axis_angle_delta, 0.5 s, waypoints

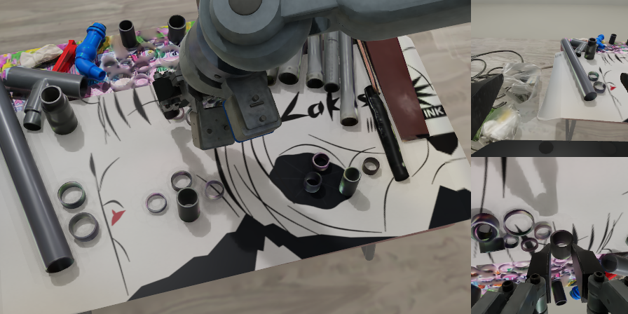R 624 -26 52, 43 12 -89, 16 96 21, 19. L 415 320 217, 91 -28 -30, -29 -96 2, 101. Camera 221 154 705, 39 -27 -88, -57 -82 0

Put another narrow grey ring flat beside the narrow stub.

right position: -8.1 -7.8 -0.1; rotation: 0.45 0.77 -0.45 44.6; gripper: 1.6
